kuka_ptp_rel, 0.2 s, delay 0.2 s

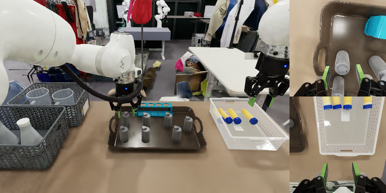R joints 8 -11 -7 -123 -1 113 4, 498 -400 208, -1 1 -100, -1 -100 -1, 54. L joints -40 30 16 -90 -8 119 -36, 609 87 72, 0 0 -100, 24 -97 0, 54. Camera -17 0 532, 86 0 -51, 1 -100 0

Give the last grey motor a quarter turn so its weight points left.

R: GRIP(54.0)
L: PTP_REL {A1 -0.03, A2 0.41, A3 -0.03, A4 -0.15, A5 0.06, A6 0.49, A7 -0.07}
L: GRIP(49.3)
